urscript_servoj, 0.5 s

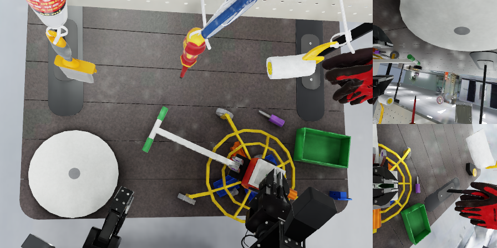R joints 6 -1 28 -114 -42 38 -76, 423 -92 163, 66 -33 -67, -44 -90 0, 7. L joints 23 22 -10 -90 111 17 -13, 390 184 79, 88 -43 -21, 26 7 96, 44. Camera 446 212 856, 12 -19 -98, -1 -98 19
servoj([0.0979, -0.0255, 0.4883, -1.9930, -0.7315, 0.6555, -1.3208]) # right
rq_move(237) # right
servoj([0.4096, 0.3901, -0.1684, -1.5760, 1.9354, 0.2905, -0.2271]) # left
rq_move(149) # left

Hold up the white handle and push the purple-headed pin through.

servoj([0.0841, -0.0269, 0.4987, -1.9797, -0.7419, 0.6376, -1.3393]) # right
rq_move(153) # right
rq_move(150) # left
